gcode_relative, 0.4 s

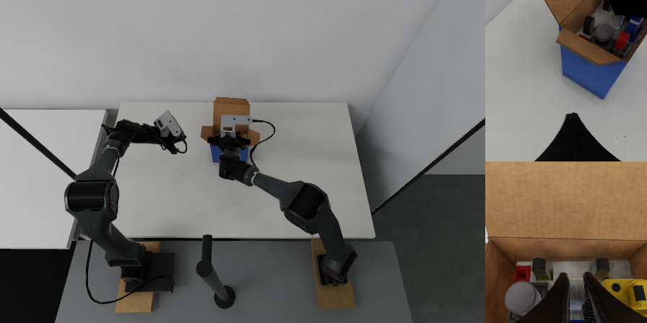R 425 28 136, 74 -4 -67, -4 -100 2, 14. L 397 200 158, 39 -59 -71, -83 -55 -1, 0. Camera -160 -27 1014, 48 1 -88, 3 -100 0

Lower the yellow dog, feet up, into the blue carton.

T1 G91 G1 X1.6 Y1.8 Z-11.4 A0.6 B-0.5 C0.0 S0.0
